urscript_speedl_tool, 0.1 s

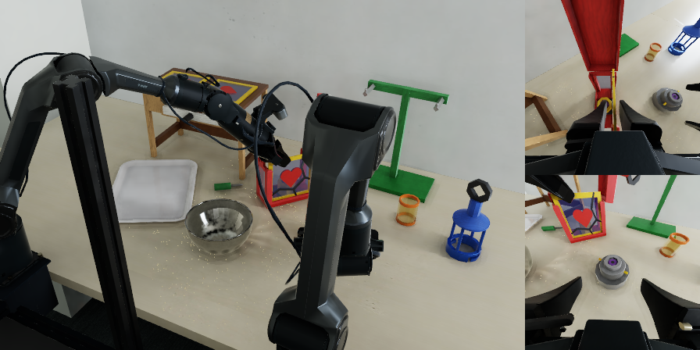R 143 656 778, 4 55 84, 100 1 -5, 99. L 43 582 967, 63 73 26, 37 1 -93, 21. Camera 706, 0 54 84, 100 0 0

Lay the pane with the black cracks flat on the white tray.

speedl(in_tool([0.000, 0.000, 0.000, 0.00, 0.00, 0.00]), a=5) # right
rq_move(1) # right
speedl(in_tool([-0.008, 0.003, 0.017, 0.03, 0.01, -0.02]), a=5) # left
rq_move(198) # left
